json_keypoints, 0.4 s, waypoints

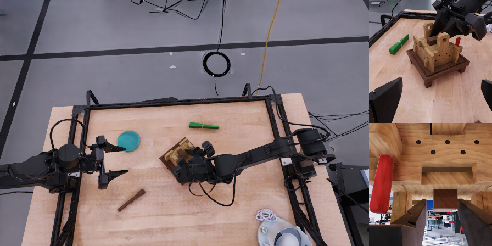R 73 -8 111, 63 49 -61, -62 79 0, 28. L 41 208 175, 15 -91 -38, -99 -16 1, 78. Camera -231 -5 996, 44 -1 -90, -6 -100 -1
{"right": {"points": [-1.7, -66.4, 183.8, 88.2, -26.8, 110.7, 58.6, 11.1, 110.7]}, "left": {"points": [23.9, 317.2, 220.5, -7.1, 199.6, 175.8, 89.9, 215.5, 174.6]}}

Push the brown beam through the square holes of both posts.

{"right": {"points": [-24.7, -90.0, 235.5, 51.6, -48.8, 149.2, 25.9, -9.5, 158.4]}, "left": {"points": [23.9, 317.2, 220.4, -6.6, 199.6, 175.6, 89.4, 215.3, 174.5]}}
